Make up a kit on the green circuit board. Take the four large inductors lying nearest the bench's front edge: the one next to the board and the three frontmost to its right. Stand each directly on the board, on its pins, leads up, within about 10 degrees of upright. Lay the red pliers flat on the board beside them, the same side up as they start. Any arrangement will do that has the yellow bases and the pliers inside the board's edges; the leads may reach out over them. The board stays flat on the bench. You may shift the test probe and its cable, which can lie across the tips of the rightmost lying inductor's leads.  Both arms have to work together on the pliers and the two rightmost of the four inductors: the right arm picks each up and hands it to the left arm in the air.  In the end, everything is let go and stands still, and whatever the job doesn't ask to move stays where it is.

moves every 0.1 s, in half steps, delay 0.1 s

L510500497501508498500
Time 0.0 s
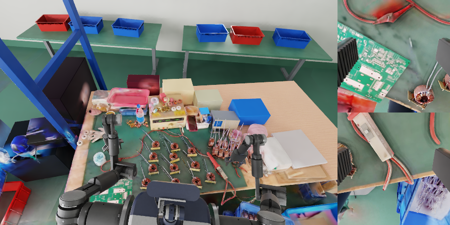C549 R620795385501600498599499490075e640761329 L411781403498600493582506558073e429757359

R504498501 L517506493499516497500
R504498501 L543508488496536494500
L562510482494554492500
L580512480495568490500
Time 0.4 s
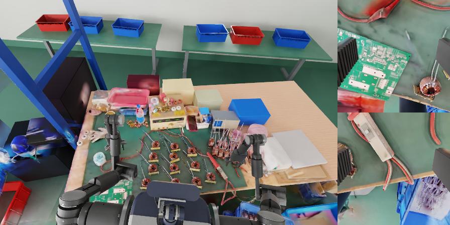C549 R620795385501600498599499490075e640761329 L420781401500600492594503533073e431758358

L589514477495578490500
L594516474496580488500
L594518474496580488500
L593520472496578488500e500516487
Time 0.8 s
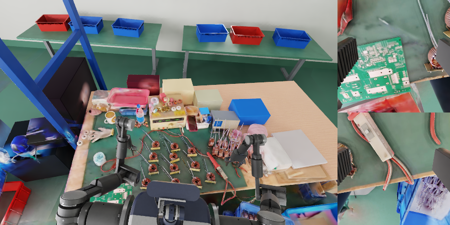C549 R620795385501600498599499490075e640761329 L440783397503599488596494473073e435759355

L594522470497578486500e491516490
L589526470497580486500
L590528468497580484500
L591530467497578484500
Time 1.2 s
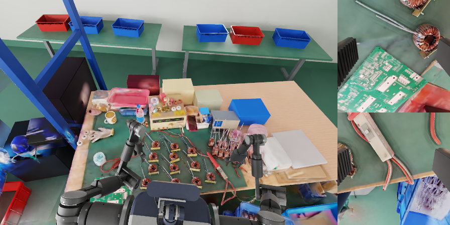C549 R620795385501600498599499490075e640761329 L460787390505599484561484423073e435761354

L589532464497578484500e474506508
L587536463500576483500e460502516
L575540468501574485500
L578540466500572483500
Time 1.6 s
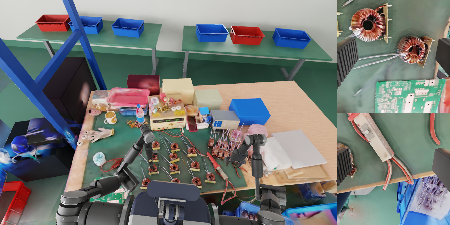C549 R620795385501600498599499490075e640761329 L481793383508598480504479402073e433761355

L579540463500570483500e482490519
L577542464500566483500e479484524
L569544467502566484500
L570546465502562482500
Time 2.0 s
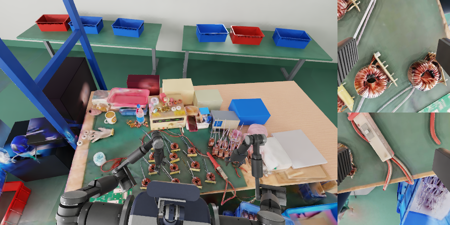C549 R620795385501600498599499490075e640761329 L498802375509596475451483415073e431759358

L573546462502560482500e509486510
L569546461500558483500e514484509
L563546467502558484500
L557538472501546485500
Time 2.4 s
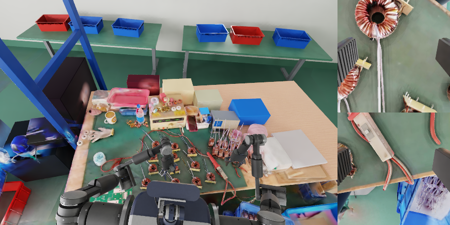C549 R620795385501600498599499490075e640761329 L512811368511595472416493446073e434757360

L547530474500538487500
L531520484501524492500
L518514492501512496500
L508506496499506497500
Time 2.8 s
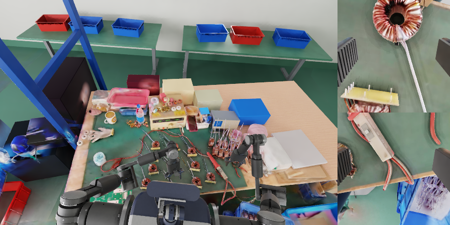C549 R620795385501600498599499490075e640761329 L519815364511595470406499465073e439755359

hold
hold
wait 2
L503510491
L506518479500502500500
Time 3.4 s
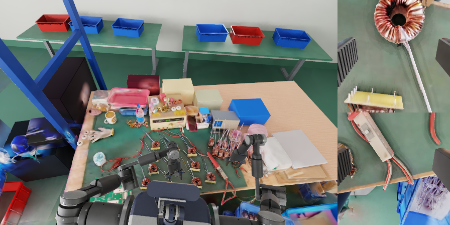C549 R620795385501600498599499490075e640761329 L520816363511595470406500466073e439756359

L508526467500504500500
L510530461500506500500
L508534467
L507536475e510530465
